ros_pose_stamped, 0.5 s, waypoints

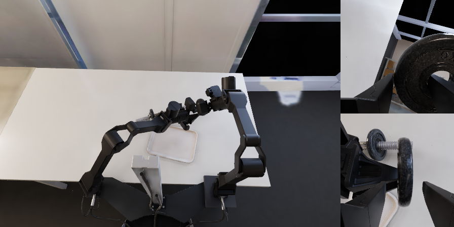R 369 -236 214, 40 35 -85, 40 -90 -18, 39. L 378 -210 146, 39 -90 -22, 33 -9 94, 32. Camera -125 -49 985, 50 -1 -86, 2 -100 2
right_pose: {position: {x: 0.3693, y: -0.2365, z: 0.2142}, orientation: {x: -0.945, y: -0.177, z: -0.239, w: 0.139}}
right_gripper: {position: 0.0388}
left_pose: {position: {x: 0.3776, y: -0.2101, z: 0.1459}, orientation: {x: 0.736, y: 0.261, z: 0.042, w: 0.623}}
left_gripper: {position: 0.0325}

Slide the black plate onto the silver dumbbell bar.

right_pose: {position: {x: 0.3759, y: -0.2312, z: 0.2007}, orientation: {x: -0.945, y: -0.179, z: -0.237, w: 0.138}}
right_gripper: {position: 0.0277}
left_pose: {position: {x: 0.3776, y: -0.2101, z: 0.1459}, orientation: {x: 0.736, y: 0.260, z: 0.043, w: 0.624}}
left_gripper: {position: 0.0000}
